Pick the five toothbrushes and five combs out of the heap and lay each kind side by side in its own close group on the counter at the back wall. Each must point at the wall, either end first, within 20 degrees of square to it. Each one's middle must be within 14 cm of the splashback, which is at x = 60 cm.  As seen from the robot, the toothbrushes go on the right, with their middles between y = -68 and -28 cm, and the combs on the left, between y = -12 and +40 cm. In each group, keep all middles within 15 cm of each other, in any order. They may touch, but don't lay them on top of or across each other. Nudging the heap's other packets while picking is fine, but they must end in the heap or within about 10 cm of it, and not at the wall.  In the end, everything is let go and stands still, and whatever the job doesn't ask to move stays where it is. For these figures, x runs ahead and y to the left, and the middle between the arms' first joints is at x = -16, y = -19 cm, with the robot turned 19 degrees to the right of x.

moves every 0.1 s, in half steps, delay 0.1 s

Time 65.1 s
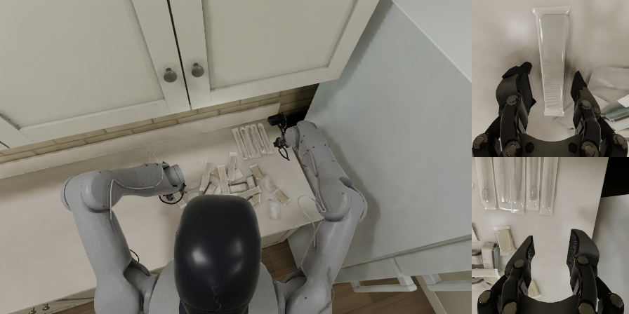C563 R561752399484591539594502535044e582669299 L442783346488599509586506550047e417656300

L502508500
L502508500
L500506500
L500500500
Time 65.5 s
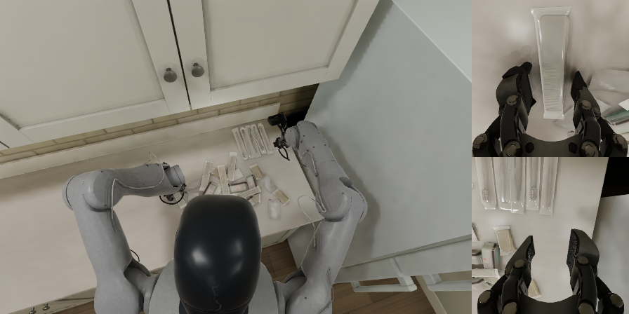C563 R561752399484591539594502535044e582669299 L442784346487599509586506550047e417657301

hold
L500498500
hold
L500498500500500500460
L500498500500500500460
L498498500500500500465
L498498500500500500474
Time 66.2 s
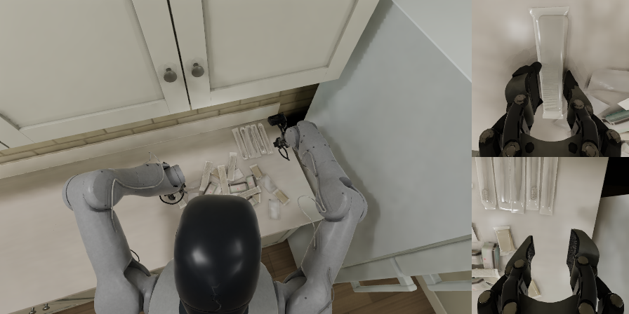C563 R561752399484591539594502535044e582669299 L442783346488599509586506550026e417656300

L500464500500500500474
L500430500500500500474
L503410507
L503408505
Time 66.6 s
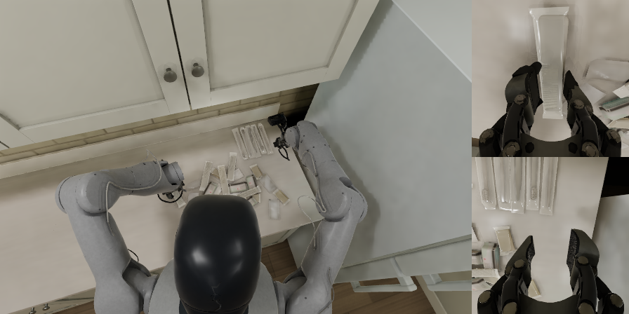C563 R561752399484591539594502535044e582669299 L441775345487599508586507550026e416652297

L503444505
L503480507e511484488
Le513494498
hold
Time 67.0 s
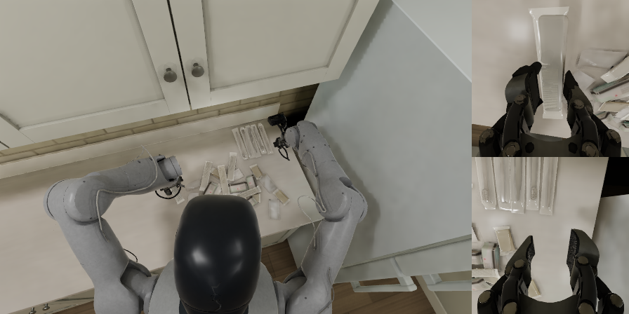C563 R561752399484591539594502535044e582669299 L442766346488599509586506550026e416646292

hold
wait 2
L500500510502500498490e500502502
L493504537505502493490e492510509
L476510573508504489490e484524517
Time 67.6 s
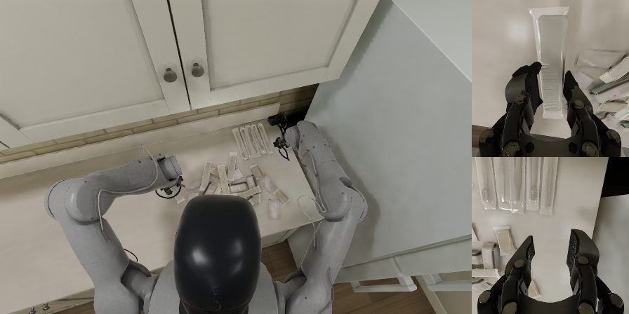C563 R561752399484591539594502535044e582669299 L442766348489599511587504549026e416646292

L453516597511506488490e477536524
L429520606512508490490e472544527
L401526599509512494490e468550526
L376530584506514501490e468554526
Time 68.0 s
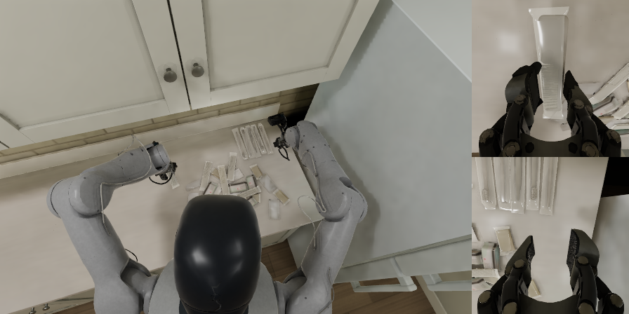C563 R561752399484591539594502535044e582669299 L430769370500598520591492541026e411654297

L356534560500516508490e469556523
L353532535496518511490e470552519
L361530514493514515490e473546513
L385524502493510515490e480536508
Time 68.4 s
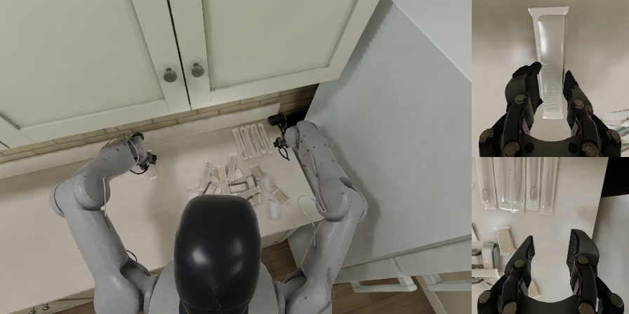C563 R561752399484591539594502535044e582669299 L406773378496598519595498530026e407663300

L427516496494506509490e489524506
L466508496e495510503
L490504498
hold
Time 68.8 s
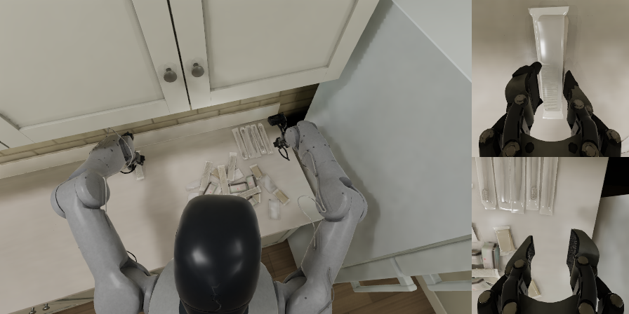C563 R561752399484591539594502535044e582669299 L394776378492598517596504526026e404667301

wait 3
L498520498
L498538498498502502490
L501534496
L502520500
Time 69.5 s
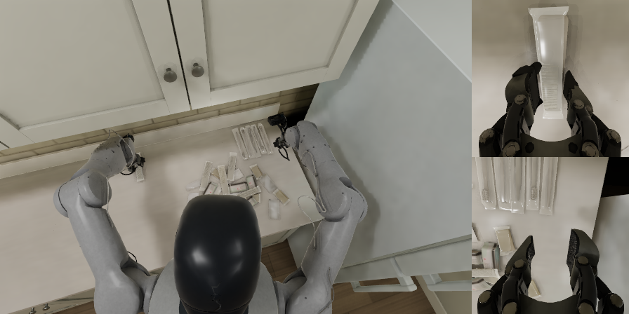C563 R561752399484591539594502535044e582669299 L393781377491598515597505525026e404669302

L504506503500500500514
L504502501500500500509
L504480503500500500507
L502462502
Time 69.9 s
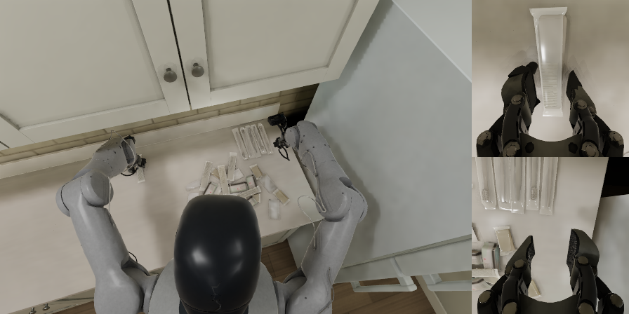C563 R561752399484591539594502535044e582669299 L393782377491598515597505525035e405669302

L503422493502500500512
L506396479502500500512
L504426489502500498508
L500472498
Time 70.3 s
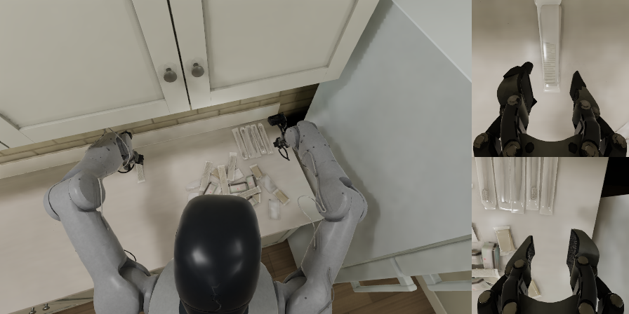C563 R561752399484591539594502535044e582669299 L395767375491598515597505525045e404661298

L499500496
hold
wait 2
L535500511502504500500e513498507
L630506531508516502500e547494521
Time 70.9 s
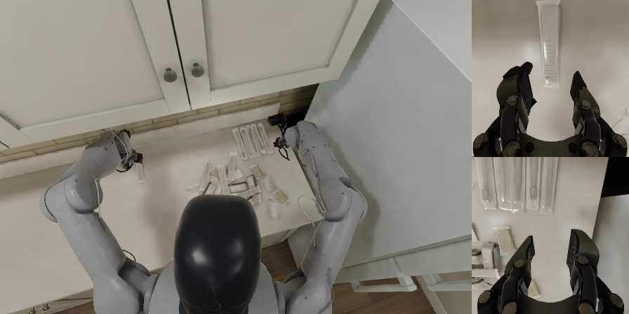C563 R561752399484591539594502535044e582669299 L395766375491598516597504525046e406659297

L750516536512532502500e588492537
L834530501510546502500e618496543
L717524483504532501500e577500525
L705530450500532500500e576506519
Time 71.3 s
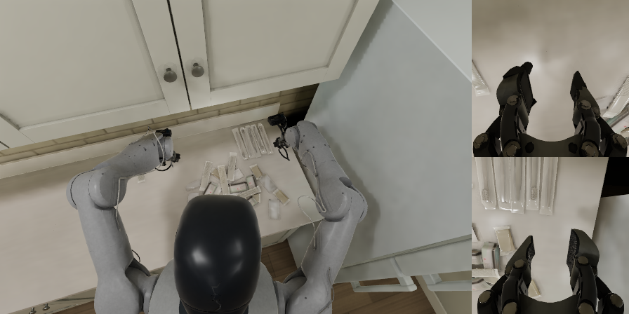C563 R561752399484591539594502535044e582669299 L440769379494597525600505505046e420658303

L706534434504530503500e582510518
L701534419498534500500e577510515
L580518456498514500500e534506504
L516504493
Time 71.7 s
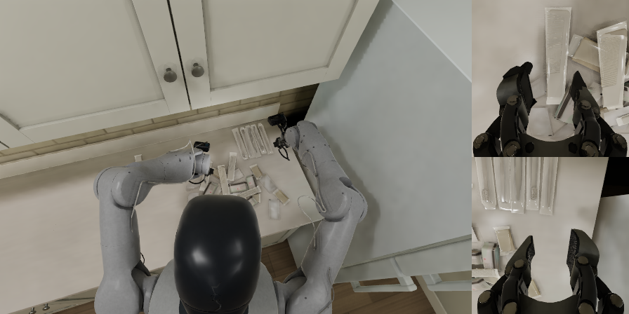C563 R561752399484591539594502535044e582669299 L475774368498596526599506487046e433659306

hold
hold
hold
L502504498502502500500
L501508496
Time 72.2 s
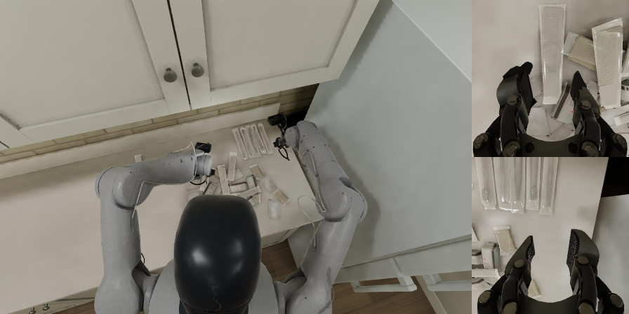C563 R561752399484591539594502535044e582669299 L476774368498596527599506486046e434660306

L499512494500504502500
L499512496
L499514494500504500500
L499512496500506500500
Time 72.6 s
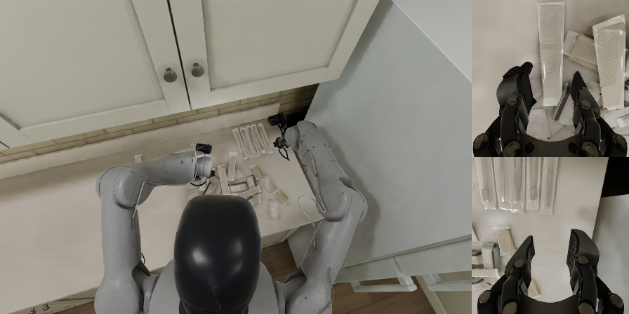C563 R561752399484591539594502535044e582669299 L476776367498596528599506484046e434660306

L497514495
L498512498
L500514498
L500512500
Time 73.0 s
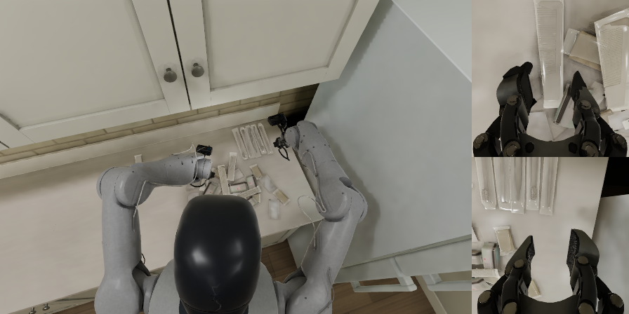C563 R561752399484591539594502535044e582669299 L475778367499596527598506482046e434661306

L500514500
L500512500
L500512500
L500512500
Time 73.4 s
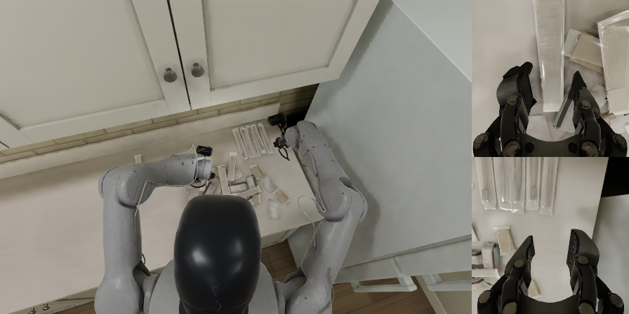C563 R561752399484591539594502535044e582669299 L475780367499596527598506483046e434662307

L500512500
L500512498
L500508498
L500510498
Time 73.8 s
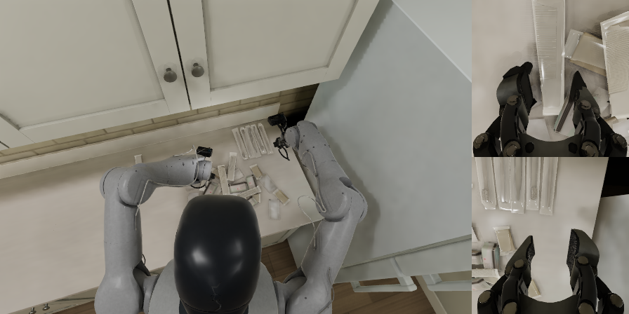C563 R561752399484591539594502535044e582669299 L475782367499596527598506483046e435664308

L500512500
L500510500
L500508500
L500510498
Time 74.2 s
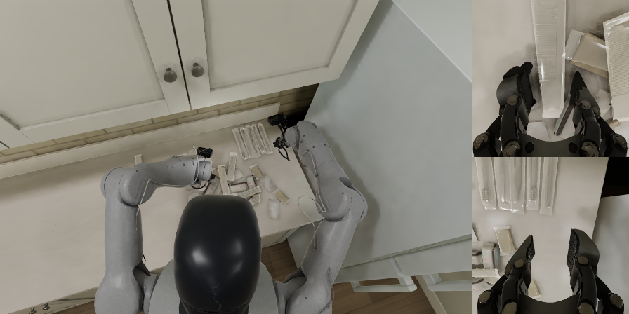C563 R561752399484591539594502535044e582669299 L475783367499596527598506483046e435665308

L500510498
L500500500
L500500500
hold
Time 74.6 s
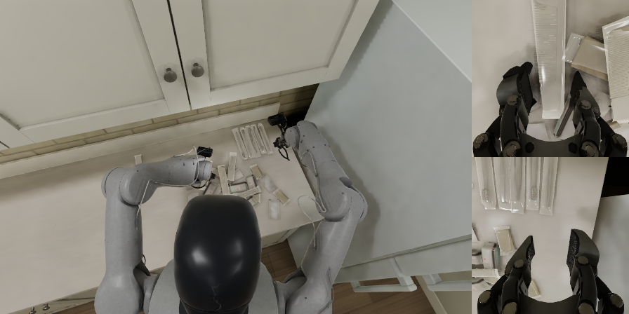C563 R561752399484591539594502535044e582669299 L476783368499596528598506483046e435665308

hold
L500502500502500500460
L500500500502500500460
L499502496500500500466
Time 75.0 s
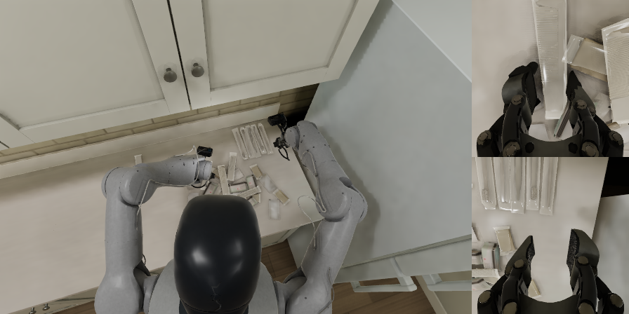C563 R561752399484591539594502535044e582669299 L476783368499596528598506483031e435665308

L501502496500500500473
L501466496500500500473
L500430498500500500473
L502406509
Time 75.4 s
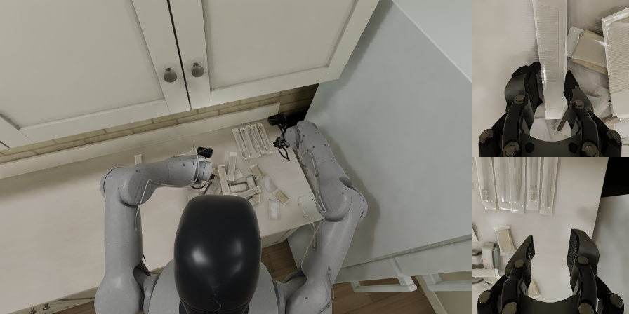C563 R561752399484591539594502535044e582669299 L475780366498596527598507482028e435662307

L500404510
L501440506
L500474508
L500496502
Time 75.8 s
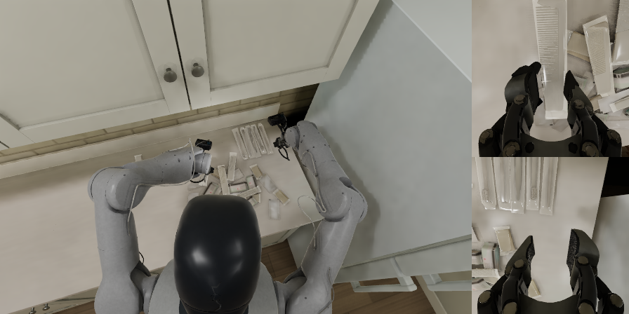C563 R561752399484591539594502535044e582669299 L476766367499596528598507482028e433654302

L499498504
L499496504
L501496504
L502498502
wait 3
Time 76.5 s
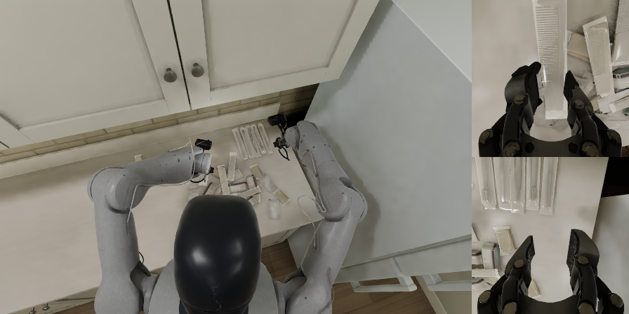C563 R561752399484591539594502535044e582669299 L476766367499596528598507482028e432654302

L465502524498492498490e483506503
L366512570499474494490e444522507
L238532602501454494490e400540509
L298530565500464498490e428530504
L266540532498464502490e425538500
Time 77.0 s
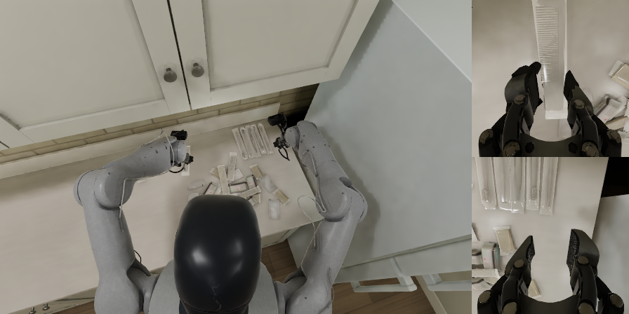C563 R561752399484591539594502535044e582669299 L446768381497596528600503501028e421658303

L233546510496464501490e414544493
L280538500497468507490e434534493
L385526484495486503490e466520496
L458510494e488508498
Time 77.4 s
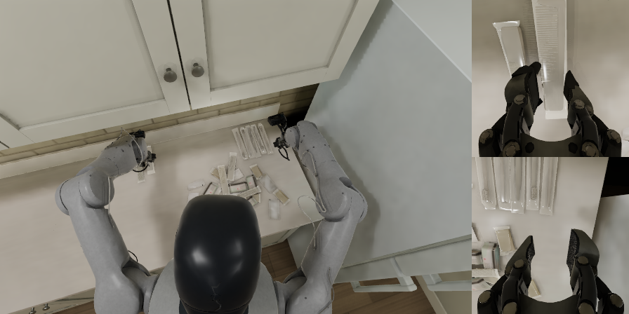C563 R561752399484591539594502535044e582669299 L405775383491596525598503521028e408665302

L467508494
L500504498
hold
hold
hold
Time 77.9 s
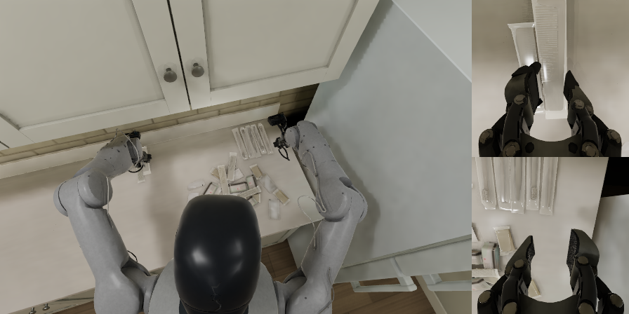C563 R561752399484591539594502535044e582669299 L401776382490596525597504523028e407666302

L500518500
L500536500
L500534498
L502520498
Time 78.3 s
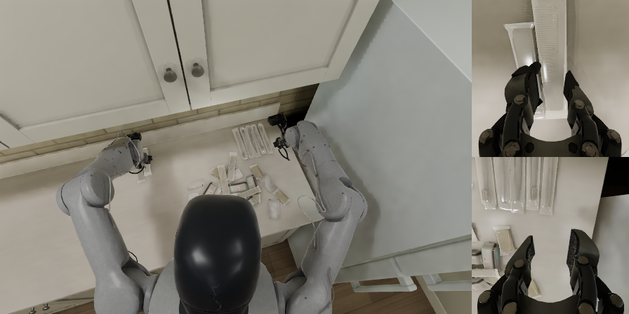C563 R561752399484591539594502535044e582669299 L401780382490596524597504523028e407668303

L502506502502498500514
L502502500500498500509
L502482498500500500507
L500464500
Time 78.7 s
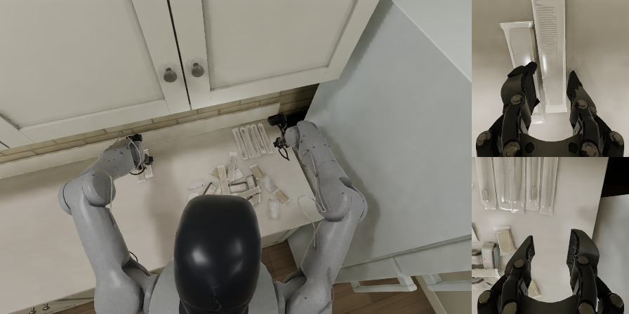C563 R561752399484591539594502535044e582669299 L401781382490596524597504523036e407668303

L502424492502500500511
L502396478500498502511
L503424486502500500507
L500470500
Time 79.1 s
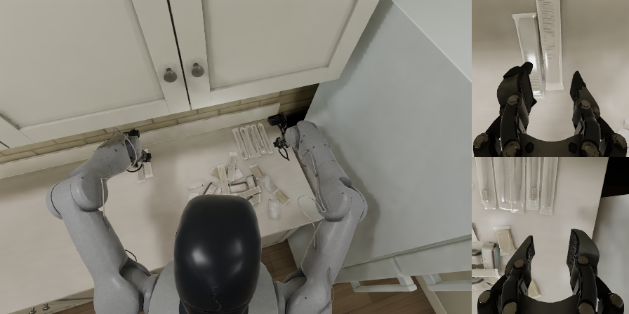C563 R561752399484591539594502535044e582669299 L402767380490596524597505523046e406660298

L497502495
L496502497
hold
hold
